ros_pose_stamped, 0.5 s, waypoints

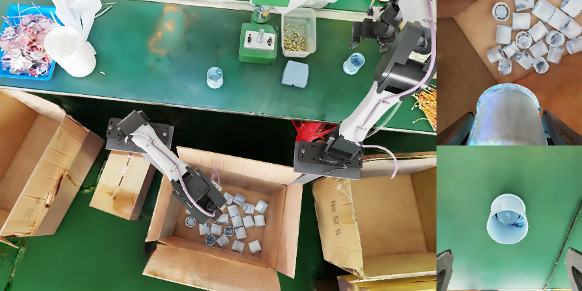R 345 -383 840, -1 1 -100, 0 -100 -1, 90. L -177 91 420, -1 -2 -100, -57 -82 2, 51. Camera -252 17 1702, 24 3 -97, 13 -99 0
right_pose: {position: {x: 0.3449, y: -0.3834, z: 0.8402}, orientation: {x: -1.000, y: -0.002, z: 0.003, w: 0.004}}
right_gripper: {position: 0.0896}
left_pose: {position: {x: -0.1772, y: 0.0914, z: 0.4195}, orientation: {x: 0.954, y: -0.298, z: -0.003, w: 0.009}}
left_gripper: {position: 0.0512}

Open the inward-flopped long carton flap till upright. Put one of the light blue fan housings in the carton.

right_pose: {position: {x: 0.3449, y: -0.3832, z: 0.8402}, orientation: {x: -1.000, y: -0.002, z: 0.003, w: 0.004}}
left_pose: {position: {x: -0.1709, y: 0.1026, z: 0.4022}, orientation: {x: 0.954, y: -0.299, z: 0.003, w: -0.008}}
left_gripper: {position: 0.0247}
